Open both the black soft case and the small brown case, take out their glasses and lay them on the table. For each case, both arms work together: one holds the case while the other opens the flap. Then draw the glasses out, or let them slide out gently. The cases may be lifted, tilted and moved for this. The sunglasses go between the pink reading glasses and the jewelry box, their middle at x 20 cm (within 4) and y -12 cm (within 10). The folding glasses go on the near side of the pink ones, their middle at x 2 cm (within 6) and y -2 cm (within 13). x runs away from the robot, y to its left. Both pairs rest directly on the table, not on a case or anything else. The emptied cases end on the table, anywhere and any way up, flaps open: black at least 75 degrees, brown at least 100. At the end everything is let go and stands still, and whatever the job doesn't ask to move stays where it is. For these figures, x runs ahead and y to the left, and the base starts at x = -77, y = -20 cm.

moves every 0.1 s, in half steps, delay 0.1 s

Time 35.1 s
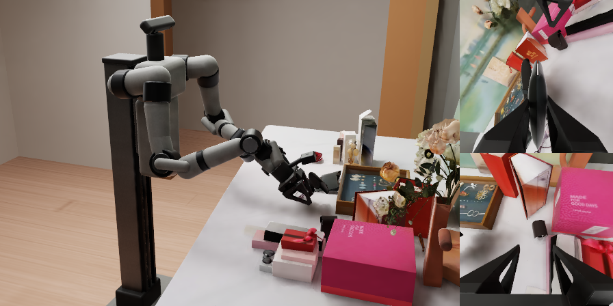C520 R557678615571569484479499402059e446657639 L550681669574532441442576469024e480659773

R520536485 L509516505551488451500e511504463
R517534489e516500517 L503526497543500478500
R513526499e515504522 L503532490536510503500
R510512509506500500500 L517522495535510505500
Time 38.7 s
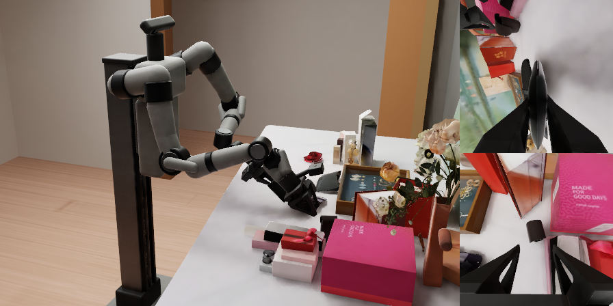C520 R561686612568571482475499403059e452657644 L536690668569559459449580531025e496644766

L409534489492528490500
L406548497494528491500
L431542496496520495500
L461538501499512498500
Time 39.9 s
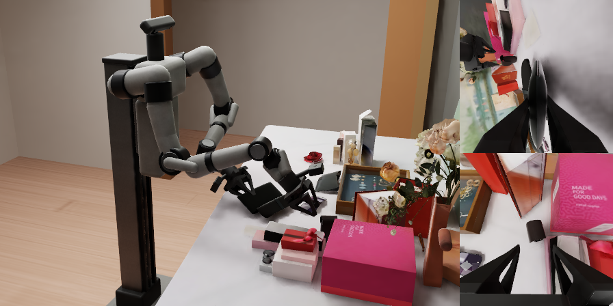C520 R561686612568571482475499403059e452657644 L515700665562550440464586535028e489649771

R533528497 L489500511500500500513
R545536493 L483500522
R545534493 L471498540
R543526493 L465496553
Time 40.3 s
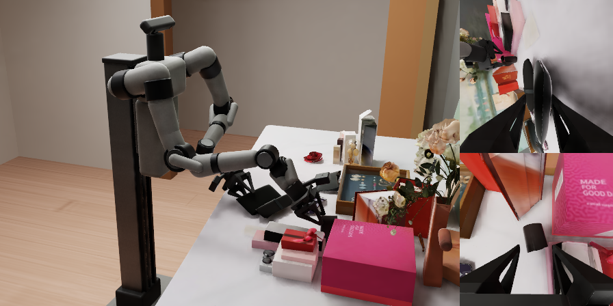C520 R566693610567572482474499403059e456654645 L513699667562550439464587534043e488648774

R533512495 L485464554486494519509
R524504495 L508434551469492536509
R512500493499502498495 L531412550458490545506
R507494497499502498495 L534418557456490552500
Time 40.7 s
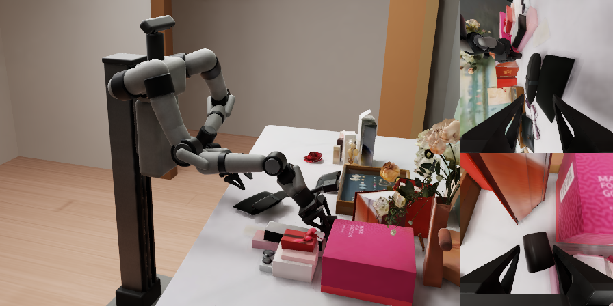C520 R571698610567572482475499403058e461650646 L512688676556549433449584519050e485641786

R502494499499502498491 L537438560456488557500
R500496496499502498491 L548452560457486559500
R500498496497502499491 L567464564457482559500
R500496496497502499491 L583462561455480555500
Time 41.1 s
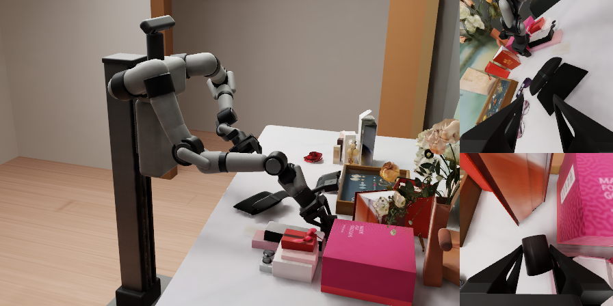C520 R572697610567572482475500403045e462650646 L520675686542544421418556487051e485624801

R501496497499500498491 L578480565459482558500
R499498498500500500491 L576482564459484558500
R499498498500500500491 L561480549468488543500
R500498500500500500495 L546484533477492529500
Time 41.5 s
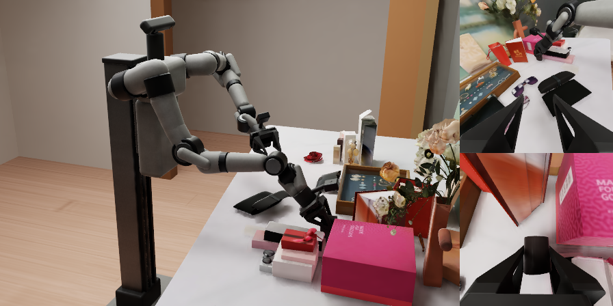C520 R572697610568571482474499403036e462650646 L536670698538533413407512464051e485610805

R500500500500500500495 L520488513487496516500
R500500500500500500495 L509492505e504484494
R500498500500500500505 L500494500
L504492498
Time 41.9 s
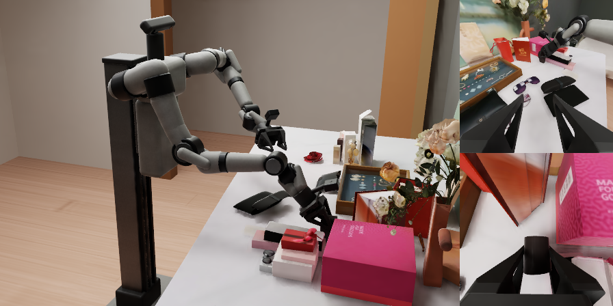C520 R572697610568571482474499403036e462650646 L540670701537531413408499460051e486607805

L504486494
L500492494
L497498497
L497498497
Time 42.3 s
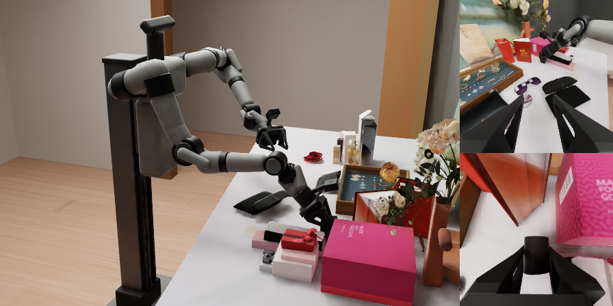C520 R572697610568571482474499403036e462650646 L541669701538530412408500460051e486606804

hold
hold
R495484504 L505498496496502512500
R490468508 L509498494493506525500
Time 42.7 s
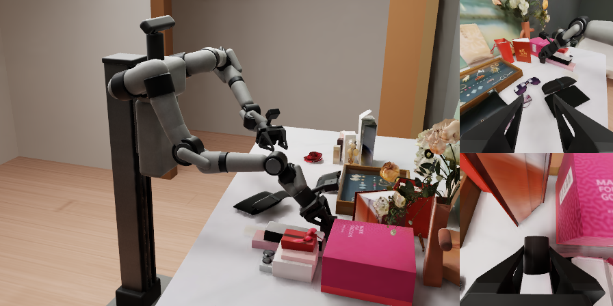C520 R572697610568571481474499403036e462650646 L540668701536530412408498461051e486606804

R484444519 L520496492488508544500
R479434532 L528494489484510556500
R481438553520480485500 L530486483481512560500
R481452564537464474500 L527488482482512561500
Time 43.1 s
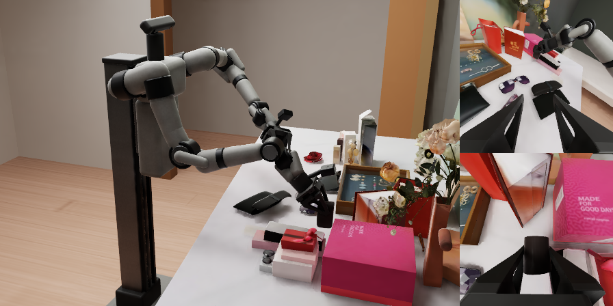C520 R570684614570569483476501403036e458653646 L543668698519530407412463470051e488607803

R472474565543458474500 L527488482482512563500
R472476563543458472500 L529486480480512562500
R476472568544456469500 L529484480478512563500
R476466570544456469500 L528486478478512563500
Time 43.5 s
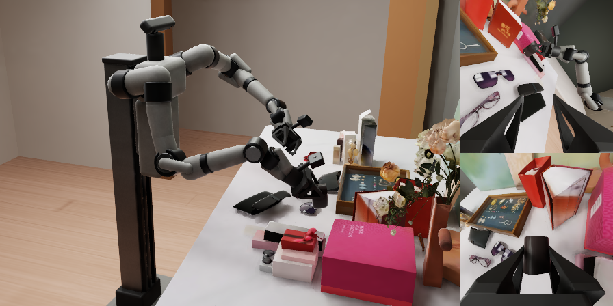C520 R566677628581553524508531405036e448658641 L548667696498522403436425484051e493613798

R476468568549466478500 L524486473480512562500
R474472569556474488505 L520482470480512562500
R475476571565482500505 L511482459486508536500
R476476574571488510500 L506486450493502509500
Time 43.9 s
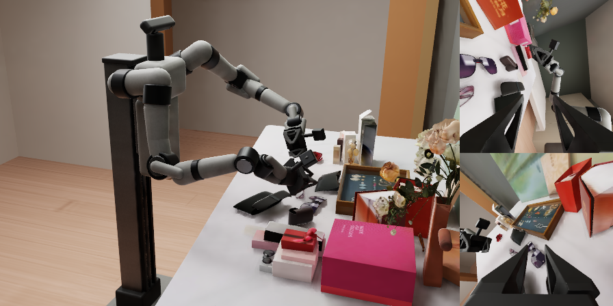C520 R561670641579528555532558425028e443660640 L552666692483506402473404498051e500622787

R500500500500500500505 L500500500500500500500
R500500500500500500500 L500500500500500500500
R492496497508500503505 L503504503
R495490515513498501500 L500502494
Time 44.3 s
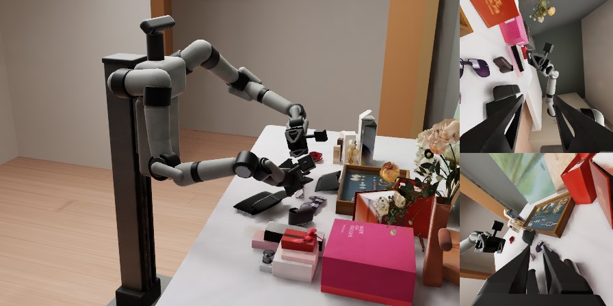C520 R560670644577522560531569435021e443662643 L552665688482504402474403501051e502624784

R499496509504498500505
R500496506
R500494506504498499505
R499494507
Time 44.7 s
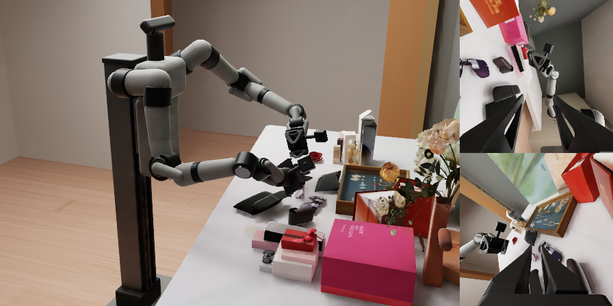C520 R559670644577521560531571437015e444662644 L552665688482504402475403501051e502624783

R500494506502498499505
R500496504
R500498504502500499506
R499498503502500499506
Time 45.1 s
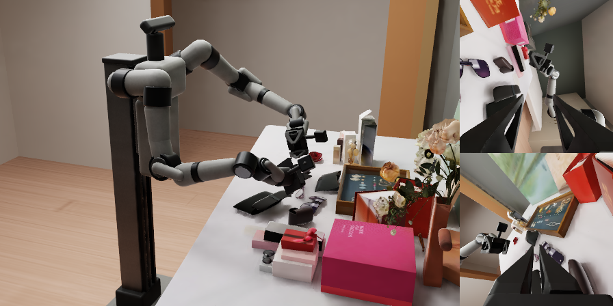C520 R559670645577520561531572437009e444662644 L552665688482504402474403501051e502624783

hold
R500498500500500500506
hold
R500498500500500500506
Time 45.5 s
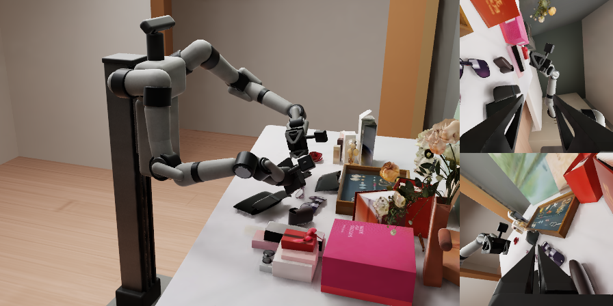C520 R559669645577519561531572438002e444662644 L552665688482504402474403501051e502624783

R500498500500500500506
R500498500500500500506
R500500500500500500506
hold
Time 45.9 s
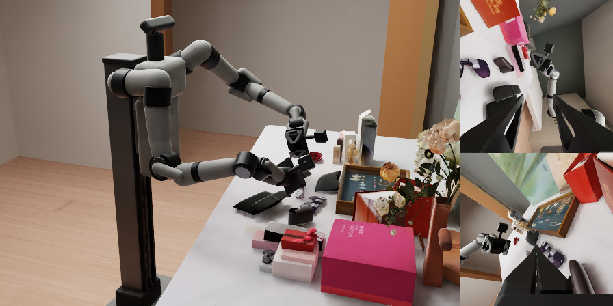C520 R559669645577519561531572438000e444662644 L552665688482504402475403501051e502624784

hold
R494504496491498504540 L502498499499500487500
R486510493480496508540 L501498497500500472500
R472522485460492514540 L499500498499498451500
R466526470445490518529 L501500502499496434500
R464530465441490520516 L497504503499498429500
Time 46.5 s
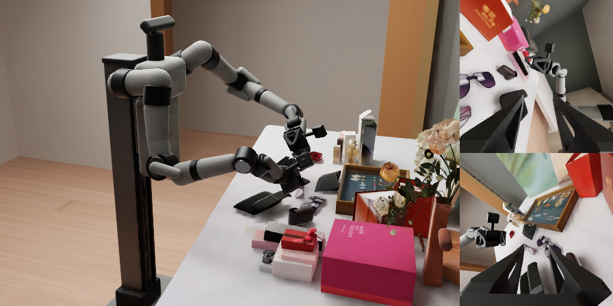C520 R555672646572533561531564430048e442660640 L552665686485507401449414501051e500624787

R463532463441490520506 L497506503502498430500
R462532464441490520500 L499506503502496430500
R463530461439492520500 L500504500499498429500
R464526459438492518500 L500506500499498429500
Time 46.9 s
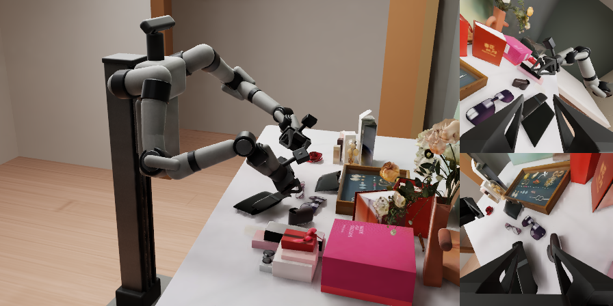C520 R548678642560563549531538413059e439653629 L552665685493513401413451500051e496624792

R465522460440490518500 L499504498502496430500
R476526462448492515500 L497502499500496431500
R488528466453494512500 L499502498499498429500e482536503
R504538479472498505500 L499504498499498429500e480542497
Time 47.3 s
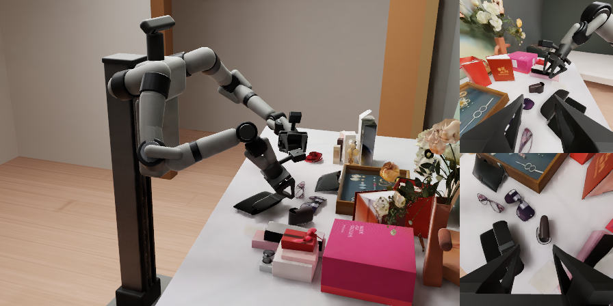C520 R542684639547584528536510407059e439645623 L552665685503514401400502498051e493628793

R519544484487502501500 L495504493498498432500
R521540487493502499500e514498507 L494504491498498432500
R519528499e513496506 L501502493499496429500
R514506498 L503502497500496446500
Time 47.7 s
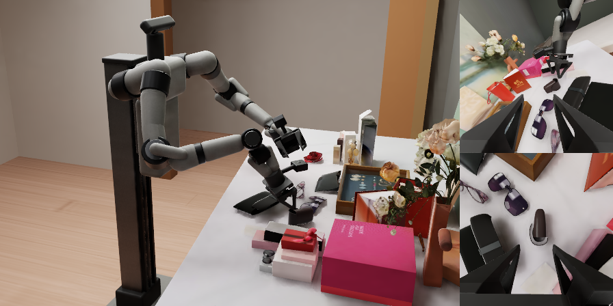C520 R543693637544587521537503407059e441643623 L551666684511510401415552496051e490636792

R510494498 L500502496498498464500
R506494498 L502502499499500481500
R505496496
R505496496
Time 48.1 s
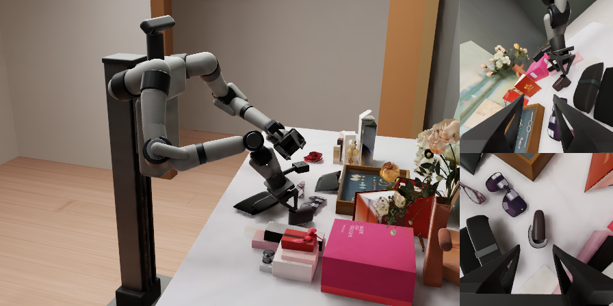C520 R544694637545587520536503407059e442643623 L551666683514506401429570495051e488640791

R504496499
hold
hold
hold
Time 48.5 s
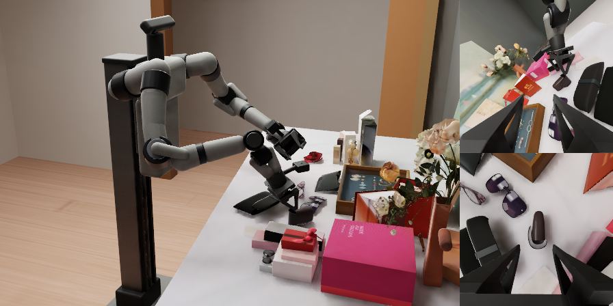C520 R545693637545587520537502407059e442643624 L552666684514506401429570495051e488640790

hold
R504506500
R508514503
R515528505
R520536507
R518536508
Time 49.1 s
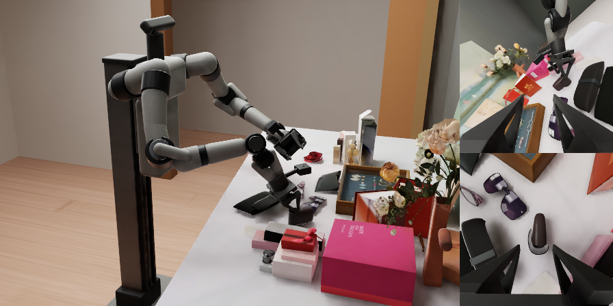C520 R547697639545587520537503407059e444644625 L552666684514506401429570495051e488640790

R517530506
R516526502
R516526502
R514518503
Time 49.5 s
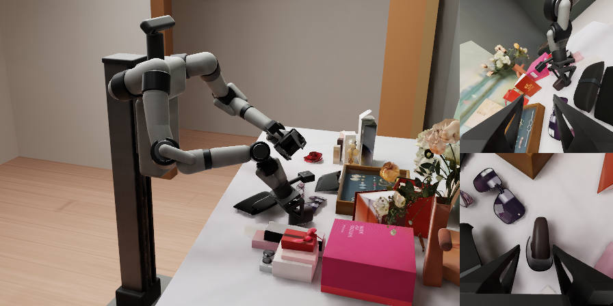C520 R550704640545587520537503407059e447646628 L552666684514506401429570495051e488640790

R509514501
R506506498500500500494
R500502496500500500494
R500500496498500501489
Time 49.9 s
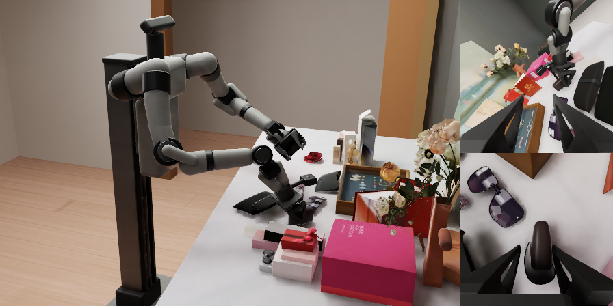C520 R552706641546587521537503407055e448646630 L552666684514506401429570495051e488640790

R500500496498500501489
R499500496498500501489
R497500497500500500489
R497500499500500500489
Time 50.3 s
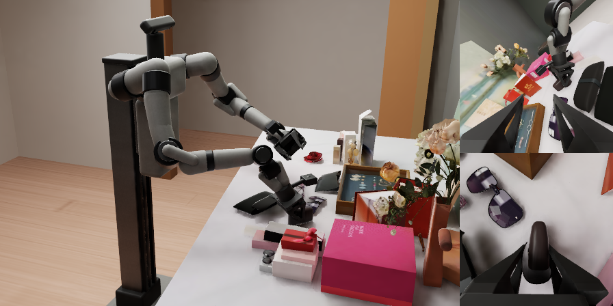C520 R552706641546587520537502407038e449646630 L552666684514506401429570495051e488640790

R499500496500502500489
R499500496500502500494
R497502499500500500494
R497502499501500502494
